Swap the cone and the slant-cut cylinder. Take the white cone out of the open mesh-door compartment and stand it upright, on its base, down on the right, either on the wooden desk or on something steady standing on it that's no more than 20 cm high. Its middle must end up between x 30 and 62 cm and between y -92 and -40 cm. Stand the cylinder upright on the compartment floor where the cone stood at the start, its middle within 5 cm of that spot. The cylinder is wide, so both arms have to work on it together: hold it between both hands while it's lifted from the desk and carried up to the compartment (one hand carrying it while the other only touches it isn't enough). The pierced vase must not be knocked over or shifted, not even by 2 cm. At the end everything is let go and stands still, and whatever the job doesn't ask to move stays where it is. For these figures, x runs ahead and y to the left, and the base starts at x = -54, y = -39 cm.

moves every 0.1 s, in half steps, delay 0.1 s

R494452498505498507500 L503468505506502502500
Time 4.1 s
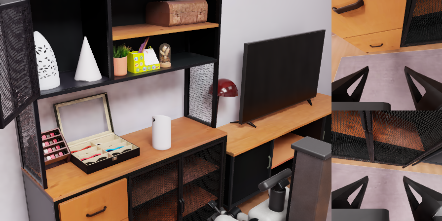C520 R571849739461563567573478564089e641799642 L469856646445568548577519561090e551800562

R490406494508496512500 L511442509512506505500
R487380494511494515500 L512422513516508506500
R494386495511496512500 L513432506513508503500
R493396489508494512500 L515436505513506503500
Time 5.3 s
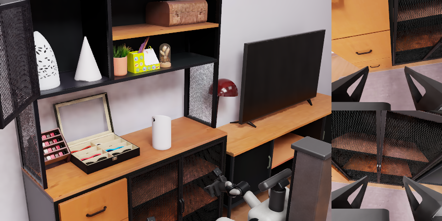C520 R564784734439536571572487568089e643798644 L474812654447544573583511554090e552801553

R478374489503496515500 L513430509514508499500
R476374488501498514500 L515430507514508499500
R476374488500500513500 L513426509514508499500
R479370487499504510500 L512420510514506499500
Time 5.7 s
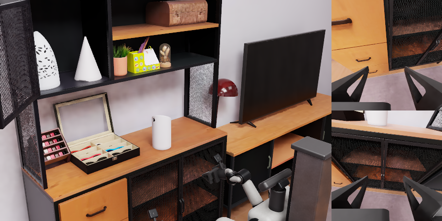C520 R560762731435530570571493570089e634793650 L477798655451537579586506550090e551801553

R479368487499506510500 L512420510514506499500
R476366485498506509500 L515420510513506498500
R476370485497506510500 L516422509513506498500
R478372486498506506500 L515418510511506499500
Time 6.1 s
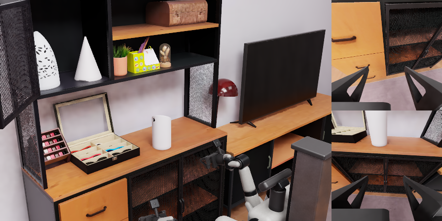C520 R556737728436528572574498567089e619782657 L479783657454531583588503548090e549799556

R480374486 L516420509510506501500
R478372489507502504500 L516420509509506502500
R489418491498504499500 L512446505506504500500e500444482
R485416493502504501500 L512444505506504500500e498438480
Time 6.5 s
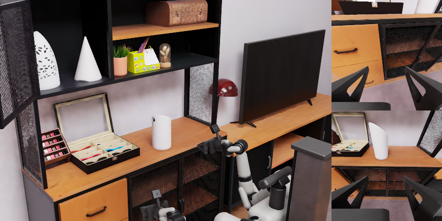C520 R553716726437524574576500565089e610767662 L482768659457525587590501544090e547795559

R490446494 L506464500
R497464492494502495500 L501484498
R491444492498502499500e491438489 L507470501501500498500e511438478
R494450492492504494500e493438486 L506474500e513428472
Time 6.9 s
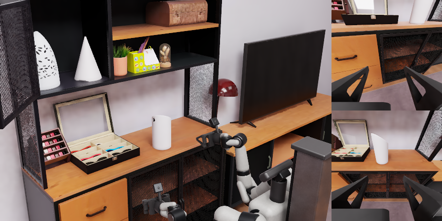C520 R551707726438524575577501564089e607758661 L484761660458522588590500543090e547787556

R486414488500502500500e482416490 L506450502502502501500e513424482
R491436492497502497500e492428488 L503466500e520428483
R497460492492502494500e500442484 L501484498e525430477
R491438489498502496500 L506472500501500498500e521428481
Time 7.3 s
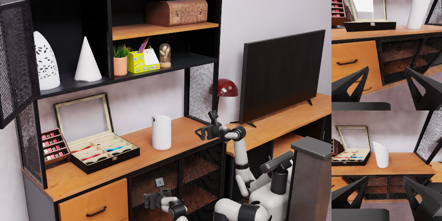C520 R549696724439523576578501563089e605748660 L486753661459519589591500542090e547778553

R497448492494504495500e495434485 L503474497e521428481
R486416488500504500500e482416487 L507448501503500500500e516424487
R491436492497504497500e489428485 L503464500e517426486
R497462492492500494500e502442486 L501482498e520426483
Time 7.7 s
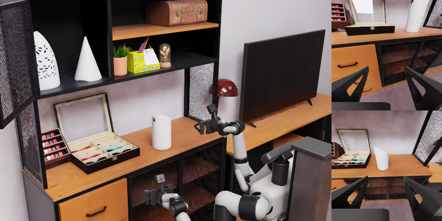C520 R548687723441523577579501561089e603739658 L487747661460518590591500541090e549768550

R491438492497502497500e493428486 L506470500501500498500e519426484
R495448493494504495500e495434485 L503476497e520426486
R485414487500502500500e482414487 L506448502504502501500e515424492
R493436489494502495500e493426486 L501464498e516424490
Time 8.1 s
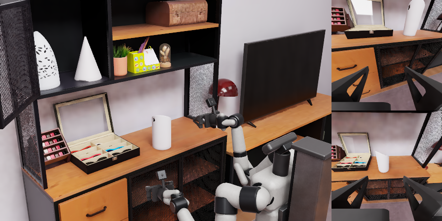C520 R546678722442524578580501560089e601730656 L488742662461516591592499540090e550758548

R488416490498504499500e483414489 L507452501e515424492
R492438491494502495500e493428486 L504474498e518426489
R485418490498502499500e483414489 L509450502502502501500e515424492
R489438491498502496500e495428488 L501464498e516424490
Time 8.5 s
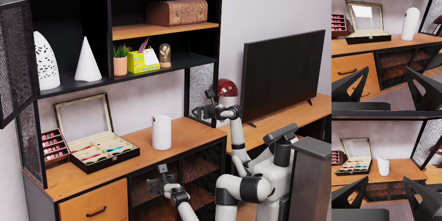C520 R545666721443523579581501558089e598719654 L490734663462514591592499539090e550748547

R495462490494500492500 L501482498e519426490
R492438491497502497500e493428486 L504472498501500498500e518426492
R498448496494504495500e496432486 L504474498e518426492
R483416486498502499500e483412486 L509448502503502500500e514424496
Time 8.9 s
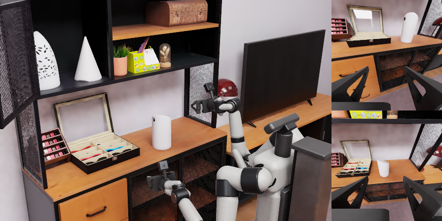C520 R543658720445524580582501557089e597709652 L491729663462512592592499538090e551739545

R491436489495500496500e495426488 L504466501e517424496
R486418488498502499500e485412487 L507450501502502501500e514424496
R492438491495502493500e495426488 L506468500e517424496
R485416487498502499500e485412487 L510452501502502501500e514424496
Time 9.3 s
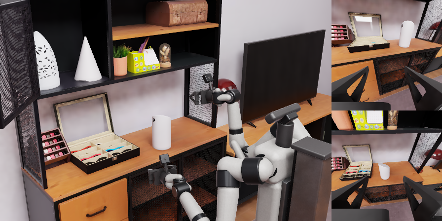C520 R541646718446524581583501556089e594697650 L492720664463510592593500537090e552729545

R492436491497500495500e496426489 L507468501e515424497
R489416488497502495500 L509450502503502500500e514424499
R485392487501506498500e473394485 L512438502503502500500e511424499
R489416485495502496500 L509450502e514424499
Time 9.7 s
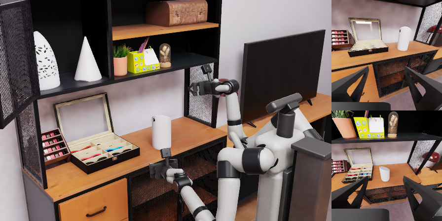C520 R540634717448524582585501553089e591685648 L493712664464508593593500536090e553719544

R499406483504508501500 L510444503504502501500e508442499
R512400495510520503500 L513432503504504501500e503460500
R515386495519526508500 L517422504504504501500
R509384487525524511500 L519416506507504501500
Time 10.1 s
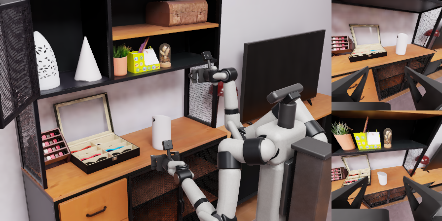C520 R541616716457519588590501544089e586672645 L496701665466505594594500534090e553711544

R514396493525526511500 L513418506507504501500
R515398495525528508500 L510420506507502501500
R505436491516516503500 L506450502
R496472489506504502500 L498482499e490492497
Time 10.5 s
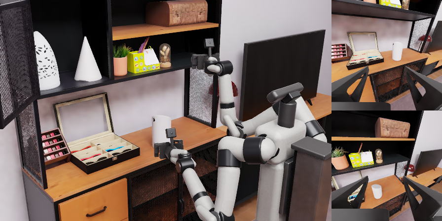C520 R544597715473501596596500527089e581664642 L500686667469501595595501531090e550709546

R495494496 L495500496e492492494
R498498499 L497502497
L497502497
L497502497
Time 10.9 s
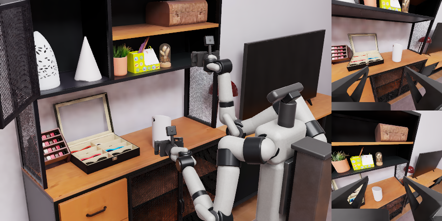C520 R544595714473499596596501527089e579662641 L500685667469500595595500531090e549709546

hold
B504503503
B508506505
B512508507
B515510506
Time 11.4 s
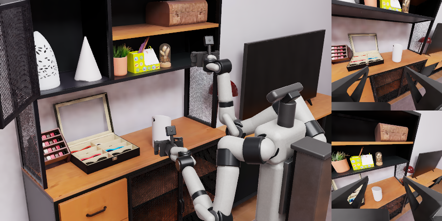C520 R543595714474499596596501526089e579662641 L499685667469500595595499531090e548709546

B516511506
B516512507
B516512507
B516512507
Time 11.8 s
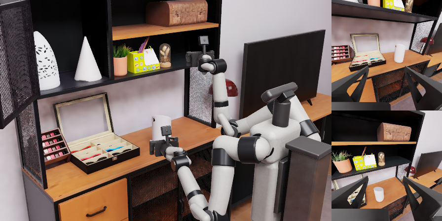C520 R537595715473499596596501527089e573662642 L493685667467500595595499533090e544709546

B516512507
B516511506
B516511506
B516511507
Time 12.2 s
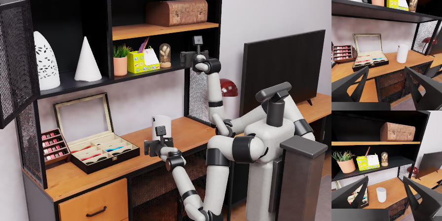C520 R530595715471499596596501529089e567662642 L487685666466500594594499534090e540709546

B516511507
B516512507
B516512507
B517512506
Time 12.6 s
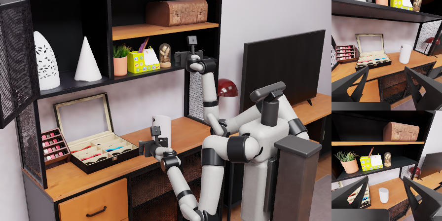C520 R523595715470499595595501530089e562662643 L481685666465500594594499535090e535709547

B517512506
B517511507
B516511507
B516511507
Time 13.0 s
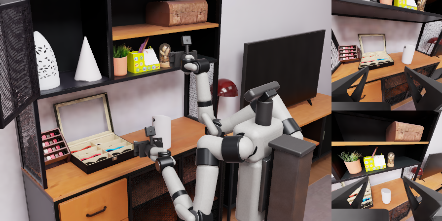C520 R516595715469499595595501532089e556662643 L475685665463500593593499537090e531709547

B516512507
B516512506
B516512506
B516512506
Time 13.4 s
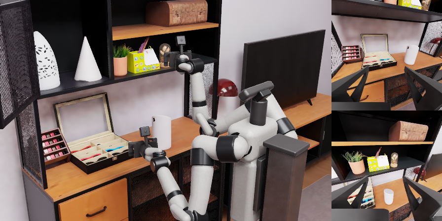C520 R510595714467499594594501533089e550662643 L469685664462500593593499538090e526709547

B516511506
B517511507
B517511507
B517511507
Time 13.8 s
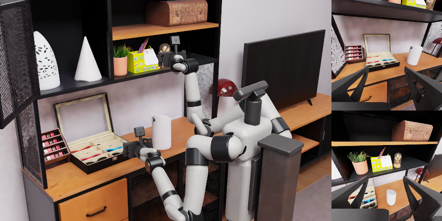C520 R503595714466499594594501534089e544662644 L463685663461500592592499539090e522709547

B516512507
B516512506
B516512507
B516512507
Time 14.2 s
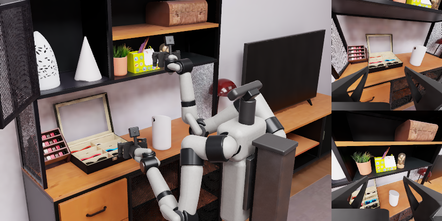C520 R496595714465499594594501535089e538662644 L457685662460500591591499540090e517709546

B516511507
B516511507
B516511506
B517511506
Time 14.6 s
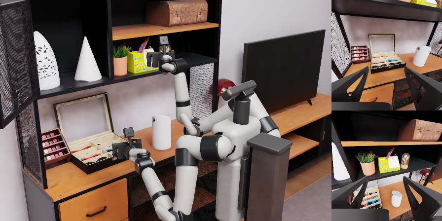C520 R489595713463499593593501537089e533662644 L450685661458500591591499542090e513709546

B517512506
B517512507
B516512507
B516512507
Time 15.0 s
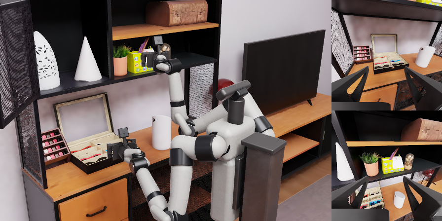C520 R482595713462499592592501538089e527662644 L444685660457500590590499543090e508709546

B516511507
B516511506
B517511506
B517511507
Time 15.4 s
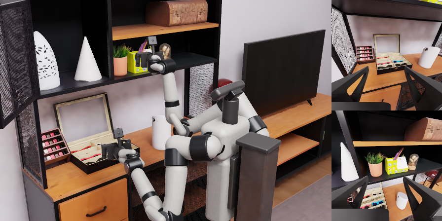C520 R476595712461499592592501539089e521662644 L438685659456500590590499544090e504709546

B517512507
B516512507
B516512507
B516511506
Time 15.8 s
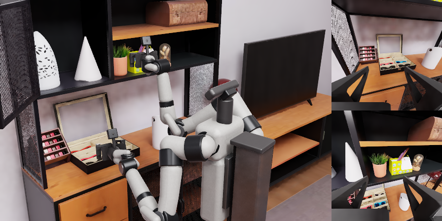C520 R469595711459499591591501541089e515662644 L432685657454500589589499546090e499709545

B516511506
B516511507
B516511507
B517512507
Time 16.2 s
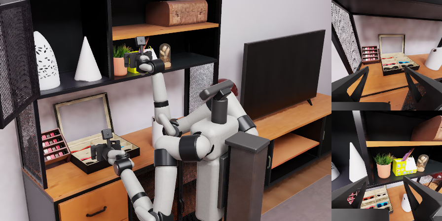C520 R462595710458499591591501542089e509662643 L426685656453500588588499547090e495709545

B517512507
B517512506
B517512506
B516511507
